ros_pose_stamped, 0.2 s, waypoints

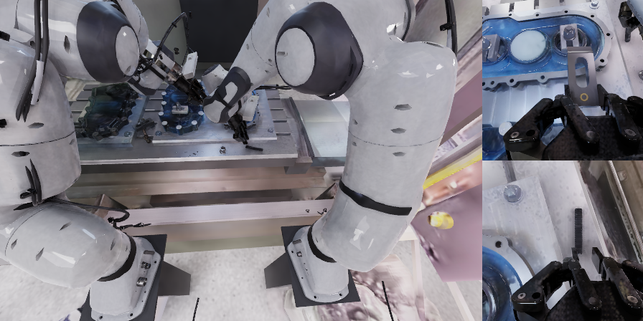R 468 -106 32, -12 -40 -91, -96 28 1, 27. L 635 71 119, 3 -65 -76, -100 5 -8, 41. Camera -112 -10 683, 58 -8 -81, -8 -100 5
right_pose: {position: {x: 0.4677, y: -0.1064, z: 0.0322}, orientation: {x: 0.588, y: -0.780, z: 0.126, w: 0.175}}
right_gripper: {position: 0.0265}
left_pose: {position: {x: 0.6355, y: 0.0711, z: 0.1193}, orientation: {x: 0.637, y: -0.689, z: 0.263, w: 0.223}}
left_gripper: {position: 0.0409}

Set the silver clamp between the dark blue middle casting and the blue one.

right_pose: {position: {x: 0.4677, y: -0.1062, z: 0.0323}, orientation: {x: 0.588, y: -0.780, z: 0.126, w: 0.175}}
right_gripper: {position: 0.0269}
left_pose: {position: {x: 0.6432, y: 0.0692, z: 0.1163}, orientation: {x: 0.660, y: -0.670, z: 0.241, w: 0.241}}
left_gripper: {position: 0.0010}
